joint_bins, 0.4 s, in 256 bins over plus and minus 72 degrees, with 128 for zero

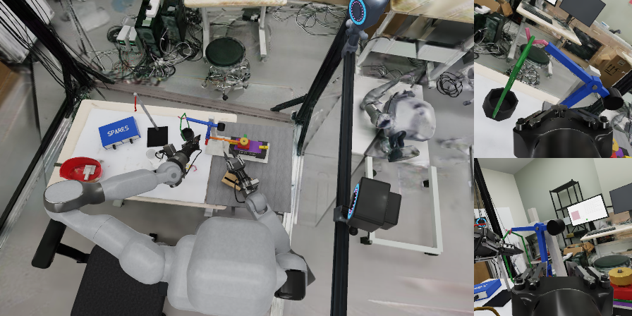R joints -64 71 -1 108 29 -3 2, 515 49 201, 83 56 2, 54 -80 -27, 33. L joints -43 -25 100 -120 -129 -24 -27, 573 193 224, 85 -23 -47, 4 -86 51, 0. Camera 62 -32 1294, 36 2 -93, 10 -99 1

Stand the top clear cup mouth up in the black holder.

113 122 149 138 105 108 104 98 128 128 128 128 128 128 128 0
